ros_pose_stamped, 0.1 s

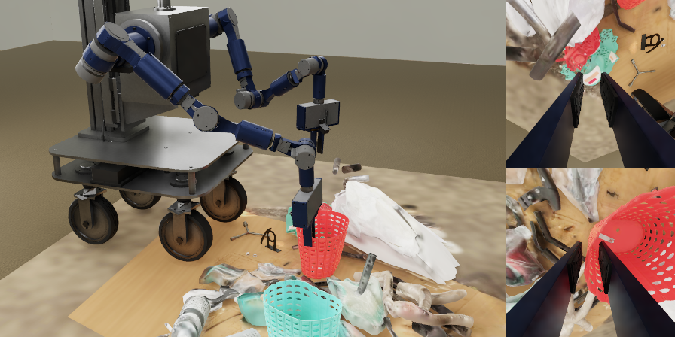R 521 -138 137, 4 13 -99, 4 99 13, 20. L 441 249 290, 0 0 -100, -62 -79 0, 20. Camera 898 -1678 939, -32 88 -34, 94 34 0
right_pose: {position: {x: 0.5205, y: -0.1385, z: 0.1370}, orientation: {x: 0.023, y: 0.998, z: 0.064, w: 0.019}}
right_gripper: {position: 0.0198}
left_pose: {position: {x: 0.4408, y: 0.2485, z: 0.2898}, orientation: {x: -0.945, y: 0.326, z: -0.001, w: 0.000}}
left_gripper: {position: 0.0199}

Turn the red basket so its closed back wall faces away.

right_pose: {position: {x: 0.5195, y: -0.1385, z: 0.1374}, orientation: {x: 0.022, y: 0.998, z: 0.063, w: 0.018}}
right_gripper: {position: 0.0341}
left_pose: {position: {x: 0.4424, y: 0.2467, z: 0.2903}, orientation: {x: -0.945, y: 0.326, z: -0.001, w: 0.000}}
left_gripper: {position: 0.0203}
